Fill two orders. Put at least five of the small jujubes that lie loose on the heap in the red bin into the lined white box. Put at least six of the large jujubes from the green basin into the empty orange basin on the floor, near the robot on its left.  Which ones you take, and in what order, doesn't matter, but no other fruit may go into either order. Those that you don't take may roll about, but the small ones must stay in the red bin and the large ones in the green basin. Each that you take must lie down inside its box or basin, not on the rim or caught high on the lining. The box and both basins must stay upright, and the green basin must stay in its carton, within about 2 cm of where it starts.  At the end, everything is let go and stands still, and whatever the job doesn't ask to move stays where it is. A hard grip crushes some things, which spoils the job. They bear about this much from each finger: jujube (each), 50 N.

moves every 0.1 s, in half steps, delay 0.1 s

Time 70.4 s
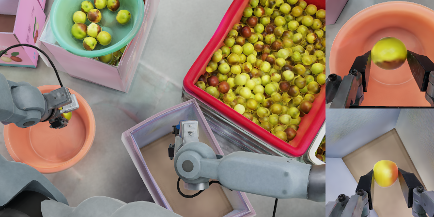C577 R511821296494597525600505506032e597712258 L425820321510599514536510407045e383662305

R497572491500494500500 L492574496e503568514
R498572490500494500500e487548477 L495572498e518562525
R501574491e488552473 L496574495
R499572492 L497572497
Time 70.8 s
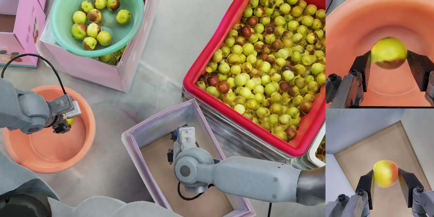C577 R511835295493596525599505510032e594720256 L424834320510598514536510407045e385675308

R499564496 L494568496
R499544496 L493544498
R499536498e490530480 L496536500
R497532499e492530477 L498534501e542526527
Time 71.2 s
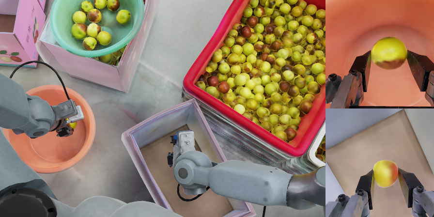C577 R511846295493597525599505510032e591726253 L424845319510599514536509407045e393684315

R496532495 L500534500e547524529
R499526498 L494528500
R498520501 L490522497
R497514499 L496514500
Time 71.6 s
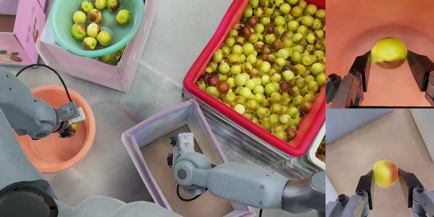C577 R511852294493597525599505509032e590731251 L424851319510599514536509407045e399688319

R497512499e498516484 L503512501e532510518
R496512500e498518482 L503514501e539510520
R497514499 L498514501
R498512501 L494514500
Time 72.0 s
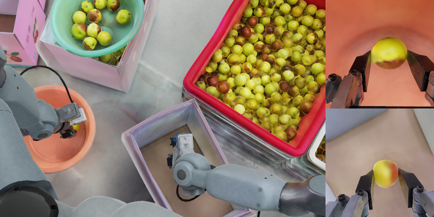C577 R511854294493597525599505510032e589733249 L424853319510598514536509407045e404690322

R498510501 L497512499
R496506500501500502514 L502508499499502498514e523506511
R496504500500500500513e499508492 L503504501499500498513e521502509
R497502499500500500510 L496502500501502502510
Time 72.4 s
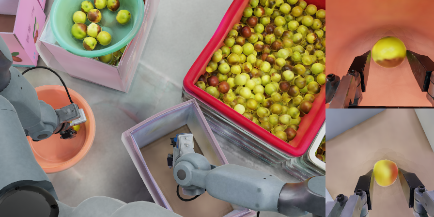C577 R511856294493597525599505510038e588734249 L424855319511598514536509407051e407692323

hold
hold
hold
hold
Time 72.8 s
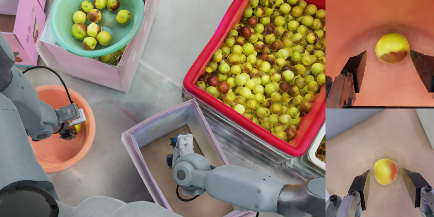C577 R511856294493597525599505509044e589734248 L424855320510598514535510407057e407691323

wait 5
R499482498 L500480500
R499464498 L500460500
R499430503 L501428504
R500406504 L504404505
R495394508e534478488 L507394506
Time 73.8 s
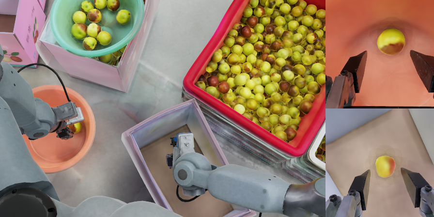C577 R511847294493597524599504509044e592732247 L423845319509599514534510407057e403682322

R495394508e530482484 L510392503
R494396507 L510392503
R497394510 L511392507e464398454
R502394516 L510392511e476396453
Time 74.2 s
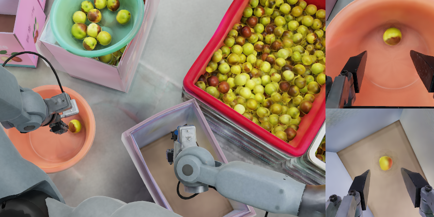C577 R511827294493597524599505509044e598726246 L423824320509599514534510407057e397662316

R502394518 L512392515
R509396524501504504500e523462504 L509394518500514500500
R512398527500508506500 L512394521499528503500
R525404540500510506500 L514398533498532505500
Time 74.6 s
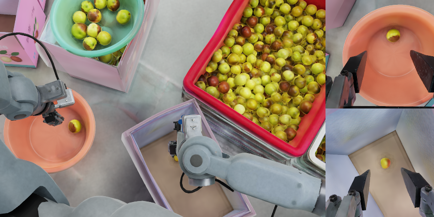C577 R512806297492597523600507507044e602719248 L425803322510599512528509404057e399641310

R531410550501510508500 L520402542498532505500e547408461
R547424564502512506500 L527416561500532504500e539430466
R554436570500512506500e529432504 L532426574500532504500
R555456567500512506500e525436504 L536448580501530502500
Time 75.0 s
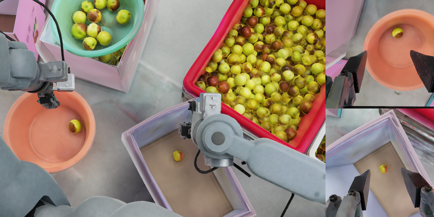C577 R518790306488597523599513500044e608710247 L428785330508599507504506400057e410624305

R558470566501512502500 L537466578501526502500
R548480548499508503500 L532478565499522503500
R547488553501508504500 L536486568499522503500e518512519
R551496556500510504500 L536494570499524503500e516520526
